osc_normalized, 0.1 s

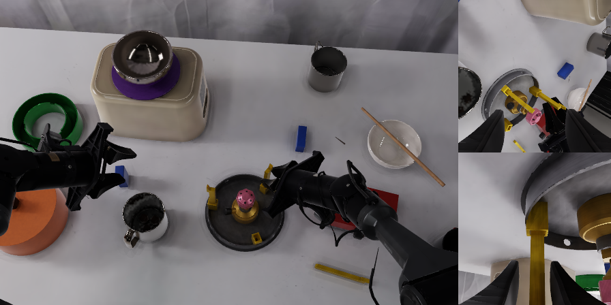R 387 -56 78, 42 55 -72, -80 60 -1, 25. L 338 219 209, 41 -58 -71, 62 -39 68, 48. Camera 5 6 981, 43 3 -90, 7 -100 0

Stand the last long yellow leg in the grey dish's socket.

[-0.065, -0.066, 0.015, -0.024, -0.001, 0.051, 0.49, 0.000, 0.000, 0.000, 0.000, 0.000, 0.000, 0.04]
